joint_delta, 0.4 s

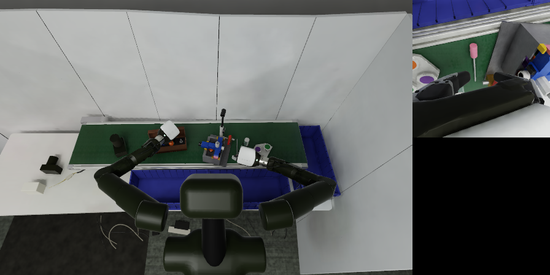R joints -31 -58 65 -9 -77 -3 -22, 383 -158 120, 49 17 -85, 8 97 24, 34, tips -6 121 172, -8 173 177, -15 118 112, -34 121 109, -54 124 107. L joints -42 54 -60 -7 57 9 -18, 493 239 154, 27 25 -93, 68 -74 0, 10, tips 5 135 164, 7 167 168, 20 125 109, 38 127 108, 58 129 106. Camera -161 9 1270, 51 2 -86, -1 -100 -2

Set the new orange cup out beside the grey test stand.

R500500500500500500500506t500500500i500499500l500500500 L487396528517553501424490i500500500
